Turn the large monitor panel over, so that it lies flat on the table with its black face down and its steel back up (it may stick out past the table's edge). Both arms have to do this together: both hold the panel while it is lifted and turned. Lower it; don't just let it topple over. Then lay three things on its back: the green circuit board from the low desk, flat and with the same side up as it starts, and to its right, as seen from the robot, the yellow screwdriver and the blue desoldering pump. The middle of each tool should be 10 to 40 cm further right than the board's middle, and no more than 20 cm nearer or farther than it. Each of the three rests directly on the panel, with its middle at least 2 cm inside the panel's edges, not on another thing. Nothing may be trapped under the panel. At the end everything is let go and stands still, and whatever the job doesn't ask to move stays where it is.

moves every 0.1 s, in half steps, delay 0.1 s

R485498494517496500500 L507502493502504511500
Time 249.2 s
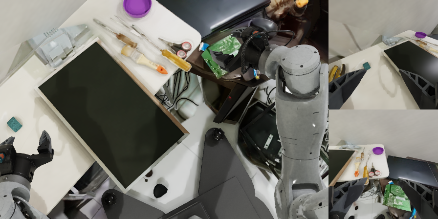C575 R540707355445558560574500568079e579701244 L409710291488560579599497516079e471702190

R472498488533494501500 L516504484502506521500
R465506477535494503500 L524508480503506524500
R466506476533494501500 L525506481503508524500
R464506475534492500500 L525508478503508524500
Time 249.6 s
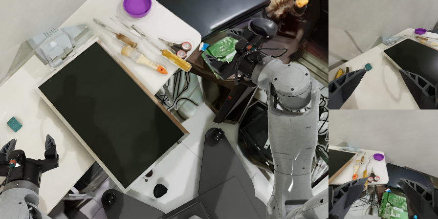C575 R535705354442543570571483569079e574702234 L411710289483556581599512512079e477702186

R465506477534490500500 L525506478503508527500e553492466
R466508476533490499500 L528508478503508527500e554490465
R467510477534492497500 L527508480504508525500
R467510477534490497500 L526510477503508527500
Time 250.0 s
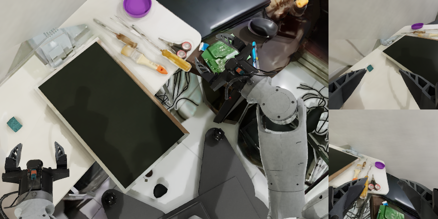C575 R528704350438523575566463566079e572700224 L416711285477549584595531507079e487700178

R467512477532490496500 L526508477502508528500
R469512478533490494495 L529508476502508528500
R467512477533490494495 L530510475502508528500
R469512478535490493500 L533512474504510530495
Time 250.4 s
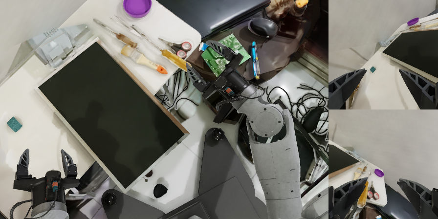C575 R521705346433504574560445557076e572699219 L420712281472541587586551503079e495696169

R469510478533488491500 L533510474504510530495
R469512478534488490500 L531512473503510531500
R471510479534488490500 L534512473504510532500
R471510479532488489500 L535516471503510534500
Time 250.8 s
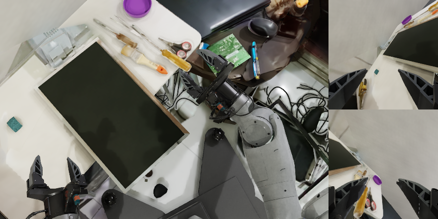C575 R515706341427490568552427544075e574699220 L426712276470530590571571500075e501689160

R472508480532488489500 L535518471501510533500
R472508480532486489500 L535516471501510533500
R475508480531486487500e543504533 L537516472503512534500
R478508482528486488495e558500536 L537516472504512532500
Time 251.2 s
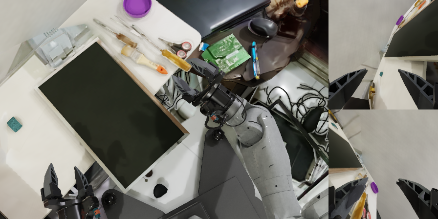C575 R510707337421480558542414529075e575700223 L432714270470519593549587498075e505683153

R477514477528484485495 L535516471503510534500
R479512478525484486500 L537516472503510534495
R484510481522486486500e552494541 L537516475503512534495
R485510482522486486500e564490548 L536514474503512534500
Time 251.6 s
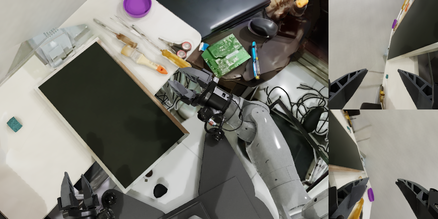C575 R506708333414478545532406515070e583700230 L439715265473508596523597498072e506678148

R485516477522482483500 L536514474503512534500
R486516478520480485500 L540516472502508526500
R491516479522478483500e550482555 L545518471501504516500
R495518477519474479495e560474567 L553518466501502506495
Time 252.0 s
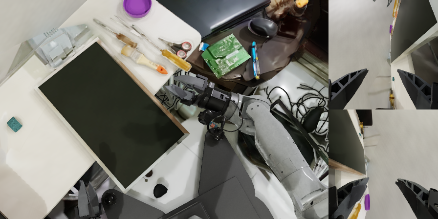C575 R503711328407481531521402503070e593698239 L447717260479500598501600500070e505675145

R496524470518470478495 L557518464498502499495
R501524471515466482500 L560518467
R506526475511466481500e540462579 L562516468
R513524482506466485500e538456585 L562516471
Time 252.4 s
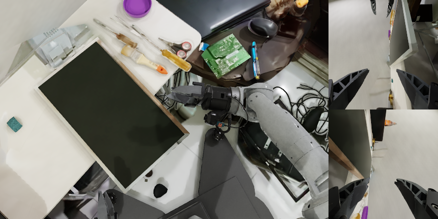C575 R502715322401491508509401494066e602693251 L458720253480499598500600501066e508669142

R517526480502466487500 L557514474
R512520489500478490500 L539510483
R512512494499482494500e508470552 L532508489
R514514490498480496500e506466558 L531506490
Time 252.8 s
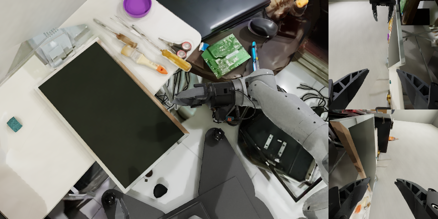C575 R505719318401498488503400495066e606687264 L468721249480500598500600500066e512664140

R516516494497480493500 L531508490
R511512495496484495500 L525506493
R506508499500490497500 L518504495
R506508499500492497500e500478532 L515504496
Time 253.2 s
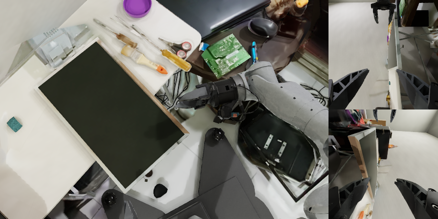C575 R508721317403500476501400497066e606682273 L473722248480500598500600500066e513662140

R508506499497492498500e500474534 L512504496
R511508498497492498500 L512504496
R508506499498492499500 L512502496
R507508497498492499500 L513504495
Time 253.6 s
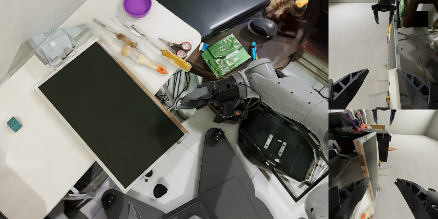C575 R509722316405500470501400499066e605679278 L476723247480500598500600500066e514661140

R503504500498494499500 L512504496
R500504500e496486519 L507502497
Re500486517
R503504500
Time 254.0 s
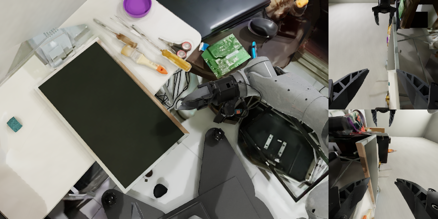C575 R510723315406499467501400500066e604678280 L478723247480500598500600500066e514661140

hold
hold
hold
hold
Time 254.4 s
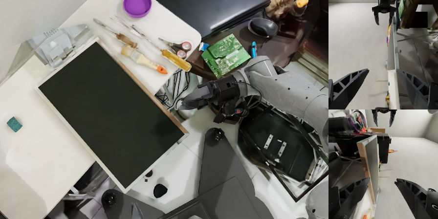C575 R510723316406500467500400500066e604677281 L478723247480500598500600500066e514661140

hold
hold
hold
R487522498 L496524517
R475544494 L491550533
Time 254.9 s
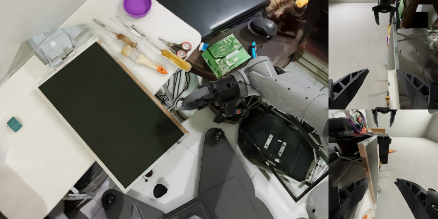C575 R510724316406500467500400500066e603678281 L477724247480500598500600500066e514662141

R459550486499498502490 L488552552500498500487
R453544484499498502490 L487544560500498500487
R452538485500500500494e451514510 L486538561502500501493
R447524482500500500481e464508509 L486526566502500501483
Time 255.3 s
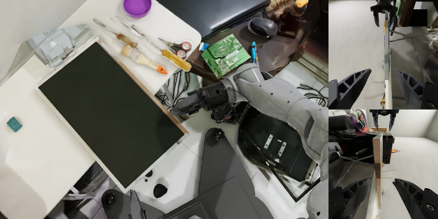C575 R502733314406500467500400500057e594682282 L475733256479500598500600500054e512672147

R443514477498498499481 L484512572500500500484
R460502484499498502490 L491500547500500500491
R484498491499498502460 L496498519502500501461
R496498499500500500461 L499500504500500500461
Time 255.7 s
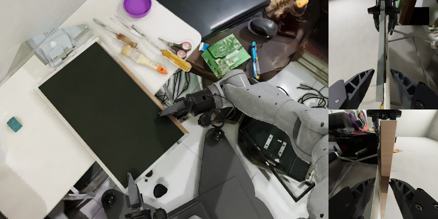C575 R494736311406500467500400500031e589684283 L473736267479500598500600500031e511679152

R497500498500500500476 L499500502500500500476
R497500498500500500482 L499500502500502500483
R497500498500500500482 L499500502500502500483
R498500499500500500482 L499500502500500500483
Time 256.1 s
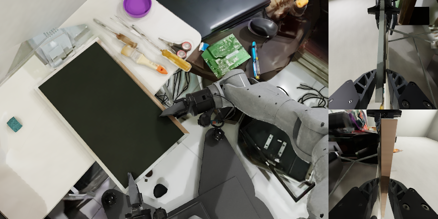C575 R494736311406500467500400500018e589684282 L473736267479500598500600500018e510679152

R494496484500502500490 L493498490500504500490
R492494470500506500490 L485496477500506500490
R487492452499508502490 L475494463500510500490
R486492444499510502490 L468492458500512500490
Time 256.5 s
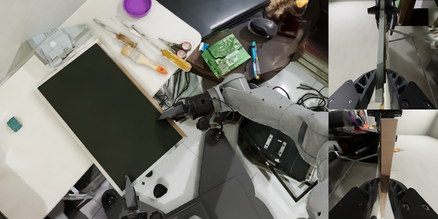C575 R492736307405501470499400500018e594684279 L470736264482500598500600500018e507679150

R482492436499514502490e548502463 L460494452500516500490
R481494430499516502490e546502459 L454496451502520501490
R477496428499520502490 L446498455502522501490
R476496429499524502490 L440498460502526501490
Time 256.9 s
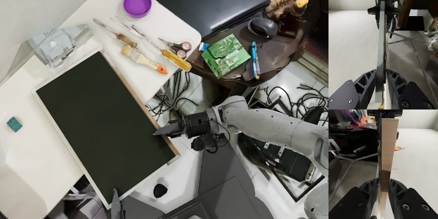C575 R488735295402501481499400499018e603685271 L462735255493500600501600500018e497678144

R477494432498524503490 L441496466502526501490
R478494441498522503490 L444496475502524501490
R479494451498520503490 L448496483500522500490
R480494459499518502490 L454496489502518501490
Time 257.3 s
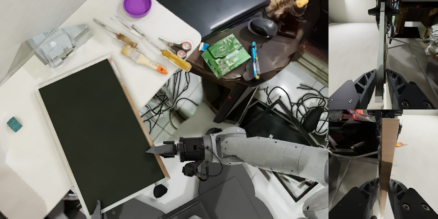C575 R484736284400501499499400499018e607687261 L451735248511500599501600500018e481678141

R488494472499510502490 L472496495502510501490
R492496477499508502490 L475498497502508501490
R489498478499508502490 L475500497502508501490
R488500475499506502490 L475500497502508501490
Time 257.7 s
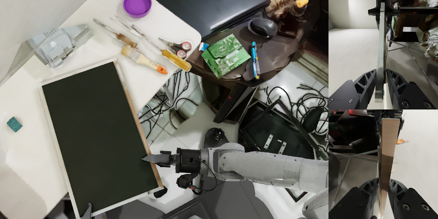C575 R481735279400501508499400499018e608689255 L446735246520500598501600500018e471679142

R491500479499506502490 L480500498500506500490
R492498480 L482500497500506500490
R494498481499504502490 L484500498
R493500483 L484500498500504500490
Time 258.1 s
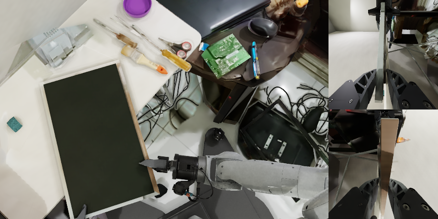C575 R480736276401501512499400500018e607690252 L442736245525500597501600500018e466679144

R493500483499504502490 L484500498500506500490e469496505
R493500483 L485502497e469494505
R498500486 L491500499
R500500490 L494500501
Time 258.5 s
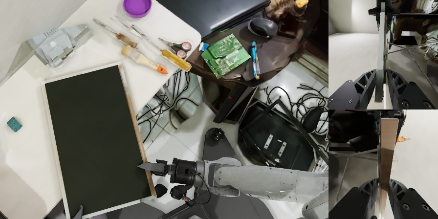C575 R479736275401500515500400500018e606691250 L440736245528500596501600500018e461678145

R499500492 L494500501
R499500492 L496500499
R499498492 L497500500
R500498493 L496500502
R500500493 L497500500
R500500493 L497500500
R500500493500500500516 L497500500502500501517
R500500493500500500516 L497500500502500501517
R494500515500484500513 L524500507499484502513
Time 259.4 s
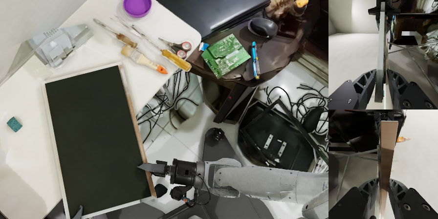C575 R479736274401500515500400500025e606691251 L440736245528500596501600500026e463678144

R489498546500472500500 L554500511500466500500
R489498571504470501500 L575496509502460497500
R488498570504468501500 L571494511501460498500
R488500570504468498500 L572494512501462498500
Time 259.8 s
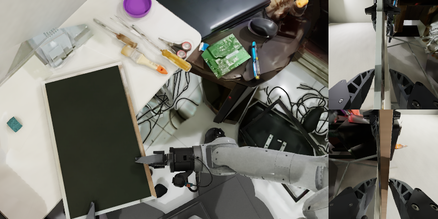C575 R477736279400499493501400502033e602691260 L450737247505500600499600500033e480678141

R483498569506468499500 L574496510501462498500e604480505
R484498567504466501500 L572498512501460498500
R482498568504468501500 L576498514502462497500
R483498562504474498495 L564498513502468497495
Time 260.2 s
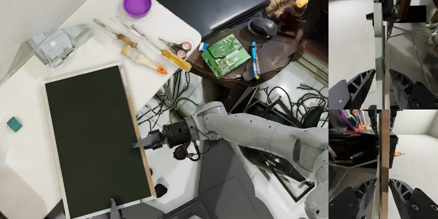C575 R475736289405499468501400502033e590689274 L463736250476500597499600500033e501674143

R484498550504480498495 L552498510501474498495
R491500530503490500468 L529500504500486497468
R493500517503498500471 L514500500500496497471
R498500506502500501483 L502500497500500500483
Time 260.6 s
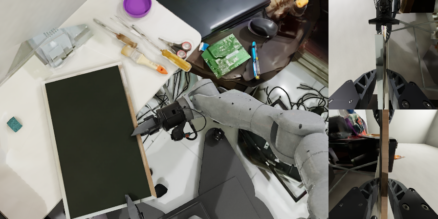C575 R473736296410500456500400501018e577686283 L471736252462500592500600500018e514672148

R498500506502500501482 L502500497500500500483
R498500506500502500482 L502500497500500500483
R502494490501510498490 L494496484500508500490
R507490476501516498490 L489490470500516500490
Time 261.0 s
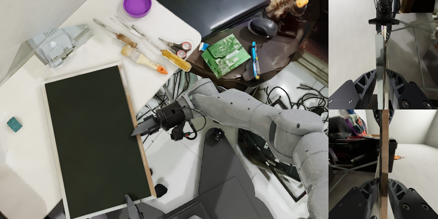C575 R472736296410500456500400500018e578686282 L471736251462500593501600500018e512672147

R518492461499528502490 L474492460499528502490
R518494457500538503490 L460494460500538503490
R517496463499542502490e581506437 L445496474500542503490
R512496476499542502490e561502445 L440496492502540501490
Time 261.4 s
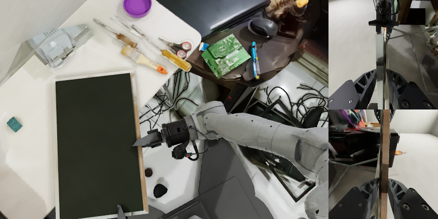C575 R474735288403501476500400500018e593689272 L465735244483501599501600499018e499671140

R505496489499538502490 L437496509502538504490
R499494494499534502490 L440496516502532504490e391520506
R498494499499524502490 L452494515503522502490e417514510
R497496500499520502490 L461496514502518501490
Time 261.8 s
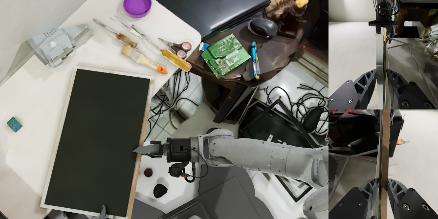C575 R475736285400501501499400500018e601690262 L455736245509501600501600499018e479674138

R494498501500518500490 L464498513502516501490
R494498501500516500490 L466498513502514501490
R496498502500514503490 L472498512502510501490
R499498502500510503490 L479498509502508501490
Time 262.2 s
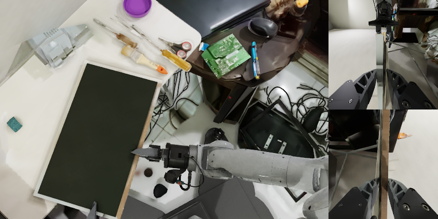C575 R474736285401501513499400500018e602692257 L449736248520501598501600499018e468677141

R499498502500508500490 L481498506502506501490
R499498502500508500490 L484498506502504501490
R499500502500508500490 L484500506502504501490
R499500502500508500490 L484500506502506501490
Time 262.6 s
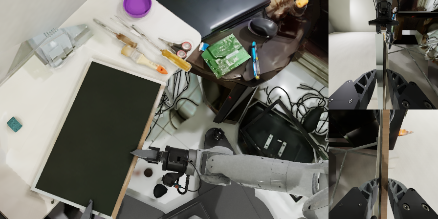C575 R473736284402500518500400500018e601693255 L447736249525500597500600499018e464678143

R499500502500508500490 L484502506502506501490
L488502504
L492500501
L494500501
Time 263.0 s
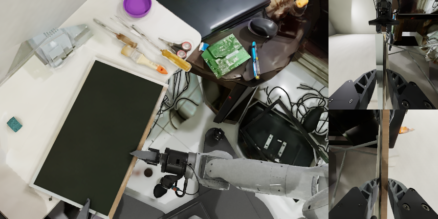C575 R473736284402500522500400500018e601693253 L445736249528500596500600500018e461679145

L494500501
L494500501
L494500501
L494500501
L494500501
L494500501
R500500503502500501516 L494500501500500500517
R500500503502500501516 L494500501500500500517
R499500504500502500513 L494500501500500500513
hold
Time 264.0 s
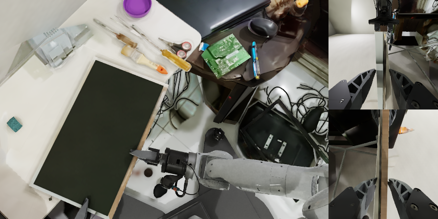C575 R473736284402500522500400500032e601693253 L444736250528500596500600500032e461679145

hold
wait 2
R512502528500488500500 L511500498500484500500
R521500554500474500500 L522500496500470500500
R530500580504472498500 L535500493500464497500
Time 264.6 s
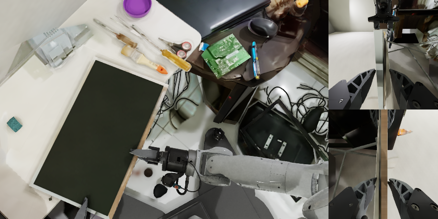C575 R474736286401499515501400502033e601692256 L445736250521500598499600500033e465679144

R527498580504472498500 L531496495501464498500
R526500577503472500500 L531496495501464498500
R525500579503472500500 L531498495500464500500
R523504578504470498500 L533500494500464500500
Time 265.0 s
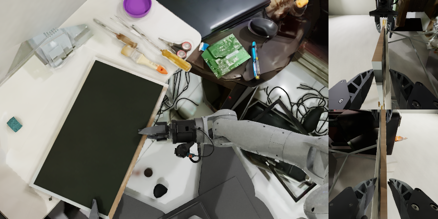C575 R480736300400499493501400502033e597688270 L450736249494500600499600500033e483677141

R522500577504470498500 L535500495500464497500
R515500559504480498494 L527500497500474497495
R507500539504490498494 L517498500501484498495
R501502513501496498469 L506498499500494500468
